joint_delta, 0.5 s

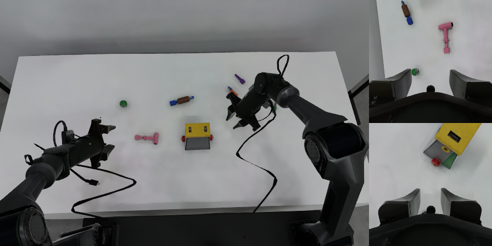R joints 10 125 -84 21 59 59, 366 -115 115, -11 31 -94, 81 57 9, 30. L joints 14 83 -28 -75 27 4, 296 286 170, 55 -32 -78, -79 11 -60, 58. Camera 20 38 954, 38 2 -93, -1 -100 -2

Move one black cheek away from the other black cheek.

R509551455336482460499 L500500500500500500501
